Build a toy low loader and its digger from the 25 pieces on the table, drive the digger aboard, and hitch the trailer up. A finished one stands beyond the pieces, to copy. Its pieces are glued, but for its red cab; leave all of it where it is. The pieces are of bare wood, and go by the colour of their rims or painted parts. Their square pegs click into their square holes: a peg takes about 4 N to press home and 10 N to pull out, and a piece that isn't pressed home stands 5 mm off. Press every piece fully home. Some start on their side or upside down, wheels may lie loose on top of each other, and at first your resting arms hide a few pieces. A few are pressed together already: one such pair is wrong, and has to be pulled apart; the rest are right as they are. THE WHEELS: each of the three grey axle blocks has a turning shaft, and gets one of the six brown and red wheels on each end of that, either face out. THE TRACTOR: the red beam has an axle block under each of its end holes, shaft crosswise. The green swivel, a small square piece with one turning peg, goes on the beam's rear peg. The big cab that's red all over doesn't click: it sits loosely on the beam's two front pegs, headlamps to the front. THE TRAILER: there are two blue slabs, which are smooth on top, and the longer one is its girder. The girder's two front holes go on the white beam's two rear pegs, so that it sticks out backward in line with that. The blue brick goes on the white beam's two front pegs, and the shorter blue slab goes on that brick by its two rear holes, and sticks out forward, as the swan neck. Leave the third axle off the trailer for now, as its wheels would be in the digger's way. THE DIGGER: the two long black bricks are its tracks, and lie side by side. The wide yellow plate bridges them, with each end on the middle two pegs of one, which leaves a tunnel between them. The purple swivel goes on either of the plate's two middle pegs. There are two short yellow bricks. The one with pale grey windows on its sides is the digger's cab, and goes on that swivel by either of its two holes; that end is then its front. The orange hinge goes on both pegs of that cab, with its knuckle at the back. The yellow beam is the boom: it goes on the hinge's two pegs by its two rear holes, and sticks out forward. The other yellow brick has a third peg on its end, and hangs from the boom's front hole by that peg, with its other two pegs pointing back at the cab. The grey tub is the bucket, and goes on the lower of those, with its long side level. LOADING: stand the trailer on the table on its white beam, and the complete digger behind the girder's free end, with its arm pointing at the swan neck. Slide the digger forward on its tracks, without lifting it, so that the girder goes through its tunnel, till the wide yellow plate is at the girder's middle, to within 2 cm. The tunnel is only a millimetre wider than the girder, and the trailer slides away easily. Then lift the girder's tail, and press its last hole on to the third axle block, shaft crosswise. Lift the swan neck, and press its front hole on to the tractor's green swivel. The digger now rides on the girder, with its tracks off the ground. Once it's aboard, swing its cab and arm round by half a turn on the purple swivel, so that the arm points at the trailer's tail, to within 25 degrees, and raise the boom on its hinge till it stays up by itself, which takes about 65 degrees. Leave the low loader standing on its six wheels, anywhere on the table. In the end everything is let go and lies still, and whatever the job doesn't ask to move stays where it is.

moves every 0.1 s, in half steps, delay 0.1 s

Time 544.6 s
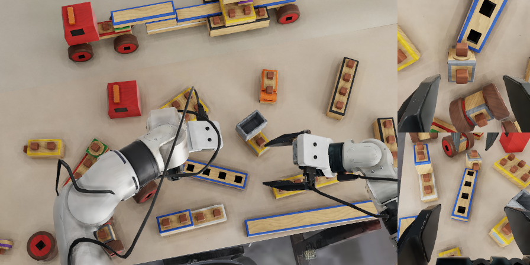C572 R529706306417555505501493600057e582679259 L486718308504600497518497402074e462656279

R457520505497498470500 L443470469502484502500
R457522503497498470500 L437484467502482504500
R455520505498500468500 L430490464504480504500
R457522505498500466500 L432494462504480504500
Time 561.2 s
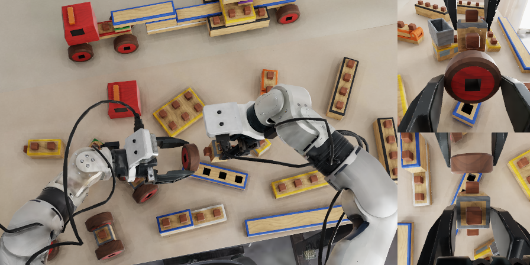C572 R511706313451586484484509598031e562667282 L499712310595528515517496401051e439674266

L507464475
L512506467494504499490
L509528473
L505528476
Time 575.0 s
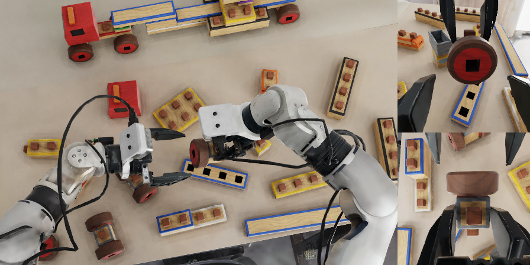C572 R508704312449584483480507598031e561667283 L497706309595528513515494401069e437671265

R504504500 L494494501
R504502500 L496494504
R504502500 L496494504
R504504500 L496496504
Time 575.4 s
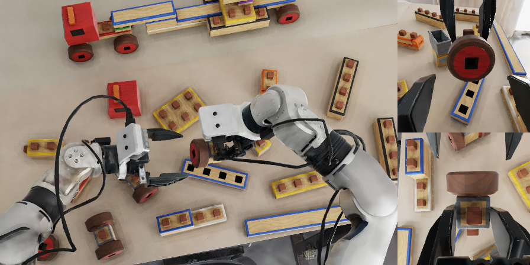C572 R508704312449584483481508598031e561667283 L496706309595527512515493401069e437671265

R504502500 L498496504
R504502500 L498496504
R504502500 L498494504
R504504500 L498494504
R504504500 L498494504
R504502500 L498494504
R504502500 L498496504
R504502500 L498496502
R504502500
R504502500
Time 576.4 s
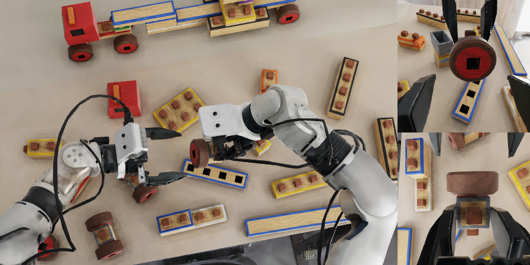C572 R508704312449584483481508598031e561667282 L496706309595527513516494401069e436670264

R504502500
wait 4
L483472490498498504507
L466442480495492509507
L449454466490488517500
L447488454486488521500
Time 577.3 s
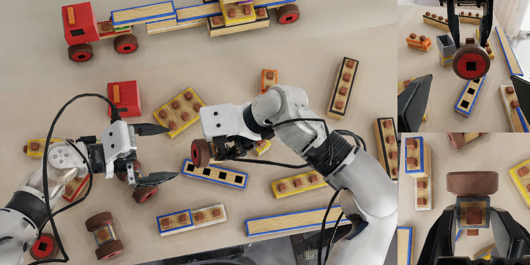C572 R508704312449584483481508598031e562667282 L490697307593531518521494402076e433665258

L447512456485488522500
L443514455487488525500
L439514455487488525500
L438514457487488525500
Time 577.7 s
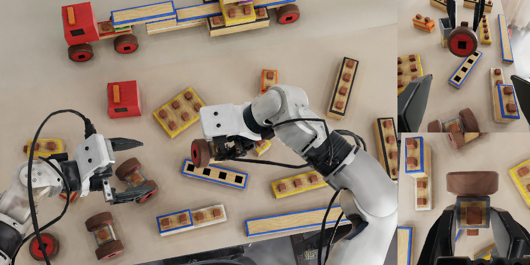C572 R508704312449584483481508598031e562667282 L478697300586544526532492406076e429658247

L438516457487488525500
L435516454485488524500
L436516457485488522500
L436514457485488522500
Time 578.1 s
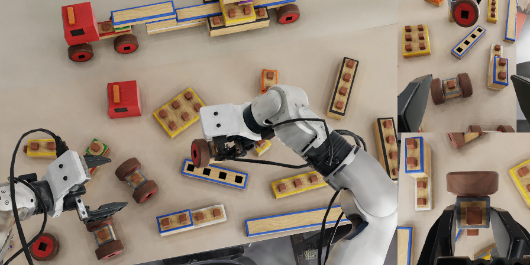C572 R508704312449584483481508598031e562667282 L466697293577556530542492410076e428655236

L435512456487486525500
L434510460487486525500
L434516460487486525500
L430520460487486525500
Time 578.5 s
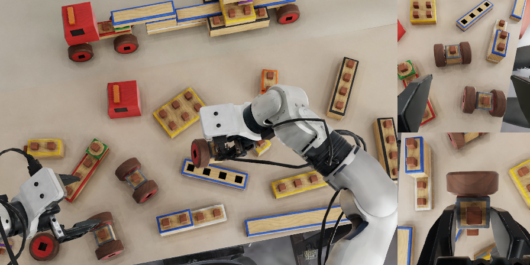C572 R508704312449584483481508598031e562667282 L455698286566567533551492414076e429655227

L432522460487486523500
L434534460487488523500
L434546462487486523500
L434552462487486523500
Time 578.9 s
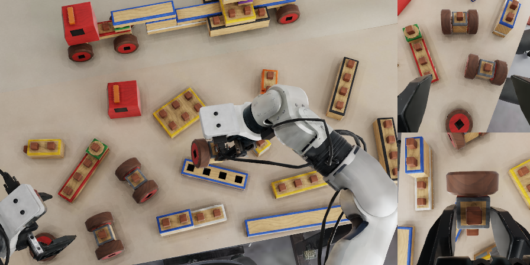C572 R508704312449584483481508598031e562667282 L444702280554577535559495419076e430654221

L443564467488488519500
L449572470490488517500
L457574473490490513500
L468554478493494509500
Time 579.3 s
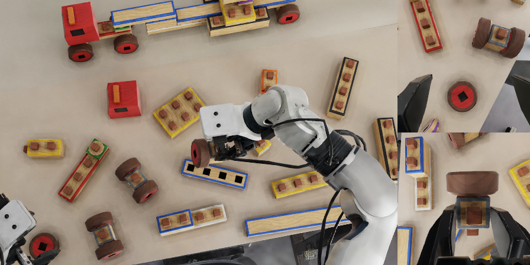C572 R508704312449584483481508598031e562667282 L436712275545583534564497423076e430654220

L474548481493496507500
L480546484493496507500
L480546482493496507500
L482540484493496505500
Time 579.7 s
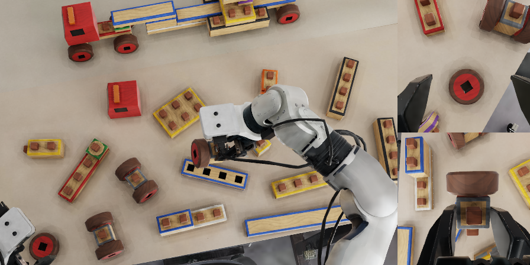C572 R508704312449584483481508598031e562667282 L433718274541584534566499424076e430654222

L484536484493496505500e496494516
L486532484493496505500
L489522491
L490514501
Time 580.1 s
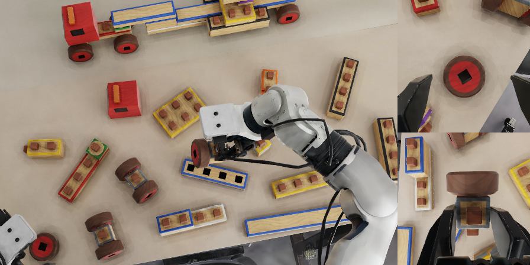C572 R508704312449584483481508598031e562667282 L431723272539586533566499425076e429654224

L489522491
L487524486494496503500
L489518487494496503500
L491514487494496501500
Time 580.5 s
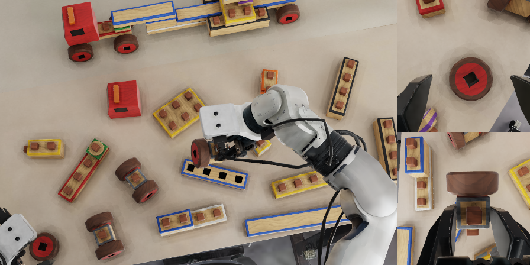C572 R508704312449584483481508598031e562667282 L430724273538586534566500425076e429654225

L494514485494498501500
L493512487494498501500
L493510487494498501500
L493510487494498501500
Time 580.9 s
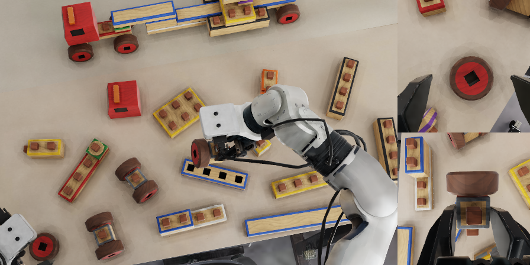C572 R508704312449584483481508598031e562667282 L430725273538586534566500425076e429655225

L493510487494498501500
L493510487494498501500
L493510487494498501500
L493510487494498501500
L495510489
L497506492
L498504496
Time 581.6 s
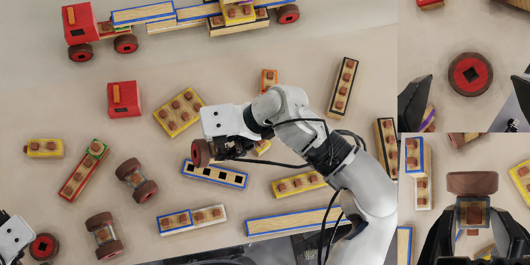C572 R508704312449584483481508598031e562667282 L430725272538587533567499426076e429655225

L498502496
L498502496
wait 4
L498512498
L496524498502500500500
L498528502
L499524506
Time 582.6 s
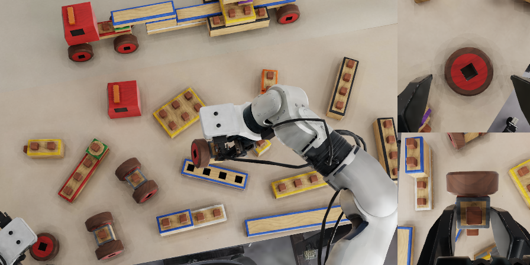C572 R508704312449584483481508598031e562667282 L429729271537587532566499425076e428655227

L501516506
L501512506
L502506504502498498460
L500502504502498498460
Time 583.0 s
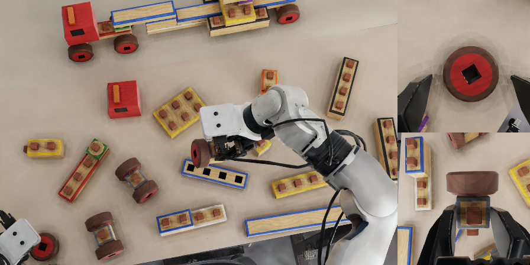C572 R508704312449584483481508598031e562667282 L430732271537587532566499425062e428656229

L500500502502498500460
L500500502502498500460
L502500502500498500460
L502500502500500498460
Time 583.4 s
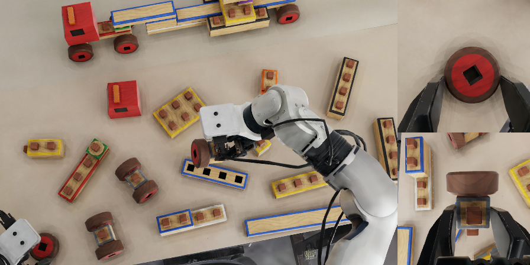C572 R508704312449584483481508598031e562667282 L429732271537587533567500426051e428656229

L502492502
L500484502
L500458504
L504436504
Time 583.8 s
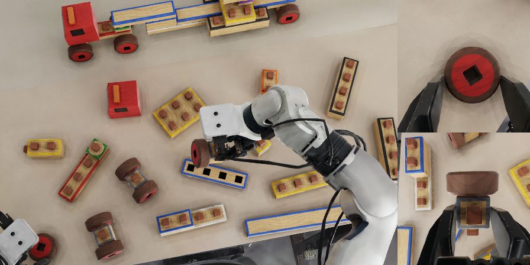C572 R508704312449584483481508598031e562667282 L429729271537587534568499427051e428655227

L506452505
L507480505
L506496505
L504496504
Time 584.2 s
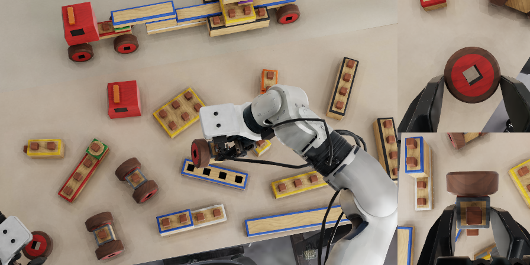C572 R508704312449584483481508598031e562667282 L429723271537587534568499427051e429654223

L504496504
L504496504
L502496504
L501496506
L501496506
L501496506
L501498506
L501498506
L501498506
R500500500508488497490 L502496504
R500498500519476494490 L502496504
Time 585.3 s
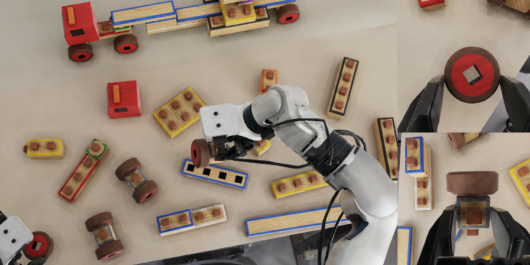C572 R509704312450585483480507598031e561667282 L429723271537587533568499426051e429654223

R498498500525466493490 L502496504
R496494500529462491490 L500496504
R498494502529462491490 L500498504
R496494500529462491490 L502498504
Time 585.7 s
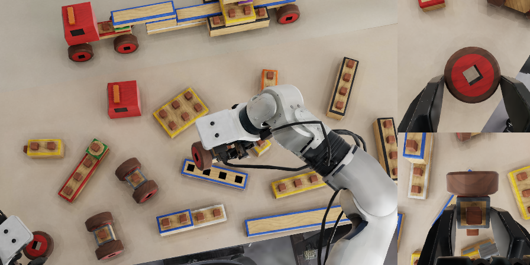C572 R509704311457589487461494592031e561666283 L429723271537587533568499426051e429654223

R496494500527462491490 L500498504
R496494500527462491490 L502498504
R496494500527462491490 L502498504
R494494499529460491490
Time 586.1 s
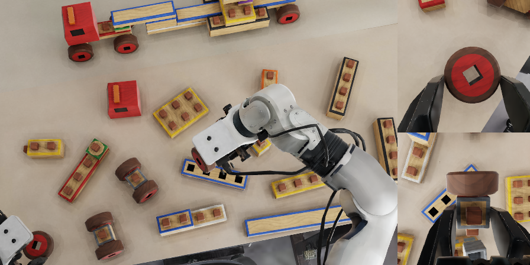C572 R509704311464593492441484579031e561665283 L429723271537587533568499426051e429654223

R494494499529460491490 L502498502
R496494500527462491490e498480500 L502498502
R496494500527462491490e498478500 L502498504
R496496500527462491490 L502498504
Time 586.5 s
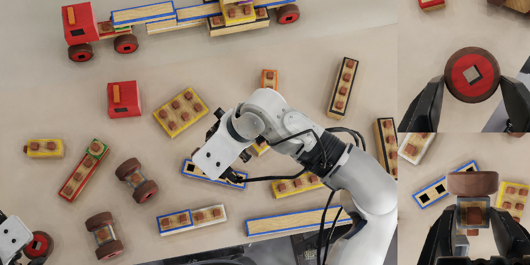C572 R508703311470595501424476560031e560663283 L429723271537587533567499426051e429654223

R498498500527462491490
R498496502527464491490
R498494502525468493490 L526486515501504494490
R498494502523472495490 L551472528499508488490
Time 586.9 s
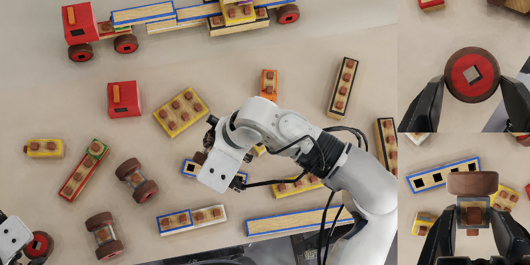C572 R508703310474596509412473539031e560661283 L430723272537587533567499426051e429654224

R498494502521474496490 L569464534498512482490
R496494502519474494490 L571464534496512479490
R496494502519474494490 L571464534496512479490
R496494502519476494490 L571464534496512479490
